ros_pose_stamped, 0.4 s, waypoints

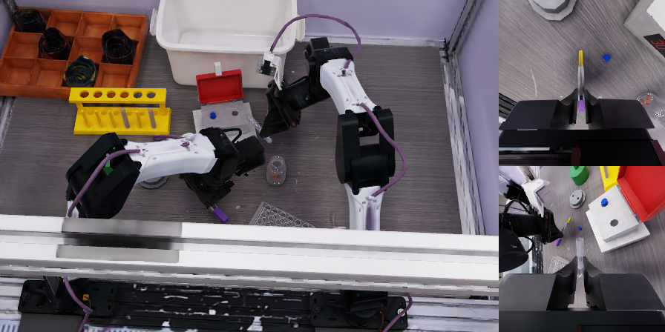R 370 -92 134, -16 85 -50, 87 -12 -48, 10. L 233 26 42, 26 30 -92, 71 -70 -3, 13. Camera -391 -88 1284, 50 2 -87, 5 -100 0
right_pose: {position: {x: 0.3696, y: -0.0922, z: 0.1343}, orientation: {x: -0.722, y: -0.481, z: -0.192, w: 0.459}}
right_gripper: {position: 0.0102}
left_pose: {position: {x: 0.2328, y: 0.0264, z: 0.0416}, orientation: {x: -0.904, y: -0.376, z: -0.181, w: 0.091}}
left_gripper: {position: 0.0126}

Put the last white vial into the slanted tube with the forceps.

right_pose: {position: {x: 0.3697, y: -0.0922, z: 0.1312}, orientation: {x: -0.723, y: -0.481, z: -0.187, w: 0.459}}
right_gripper: {position: 0.0000}
left_pose: {position: {x: 0.2431, y: 0.0335, z: 0.0255}, orientation: {x: -0.890, y: -0.379, z: -0.232, w: 0.107}}
left_gripper: {position: 0.0003}
